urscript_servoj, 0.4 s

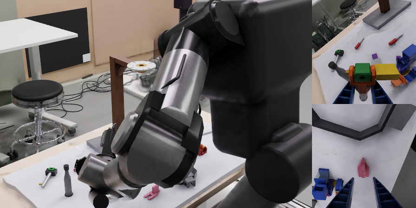R joints -66 -28 91 -105 -50 53 101, 213 91 63, 0 37 -93, -100 -2 0, 30. L joints 30 58 -17 -112 -178 11 -100, 295 275 120, 79 -43 -43, -59 -73 -35, 22. Camera -554 884 768, 65 -65 -40, -71 -70 0
servoj([-1.1574, -0.4974, 1.5907, -1.8379, -0.8777, 0.9324, 1.7571]) # right
rq_move(178) # right
servoj([0.5256, 1.0065, -0.2999, -1.9526, -3.0995, 0.2000, -1.7426]) # left
rq_move(200) # left

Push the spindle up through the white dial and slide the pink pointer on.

servoj([0.2155, 1.2274, -0.6514, -1.6690, -2.9017, 0.6471, -1.7338]) # left
rq_move(255) # left
